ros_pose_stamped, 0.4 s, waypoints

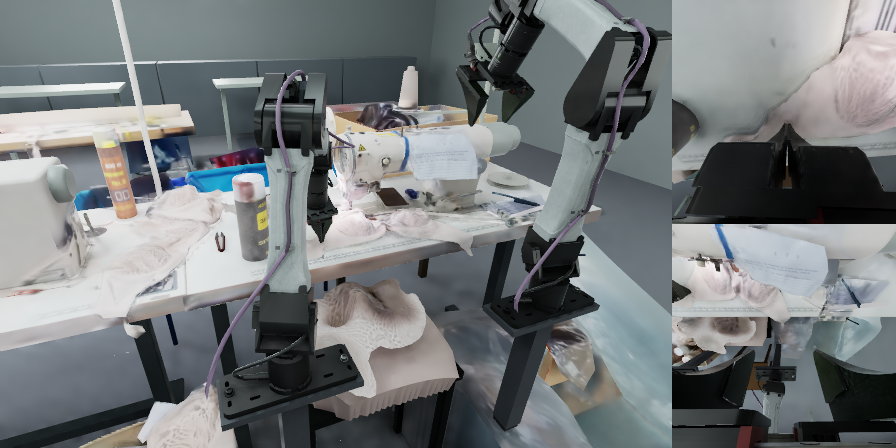R 278 -289 313, 48 0 -88, 0 -100 0, 87. L 389 73 24, 37 -9 -92, -1 -100 10, 0. Camera -394 322 480, 83 -31 -46, -35 -94 0
right_pose: {position: {x: 0.2784, y: -0.2894, z: 0.3130}, orientation: {x: -0.968, y: -0.001, z: -0.249, w: 0.002}}
right_gripper: {position: 0.0870}
left_pose: {position: {x: 0.3886, y: 0.0727, z: 0.0241}, orientation: {x: 0.981, y: 0.004, z: 0.189, w: 0.049}}
left_gripper: {position: 0.0000}

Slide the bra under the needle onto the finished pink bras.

right_pose: {position: {x: 0.2783, y: -0.2892, z: 0.3131}, orientation: {x: -0.968, y: -0.001, z: -0.249, w: 0.002}}
left_pose: {position: {x: 0.3487, y: 0.1257, z: 0.0154}, orientation: {x: 0.983, y: -0.029, z: 0.175, w: -0.055}}
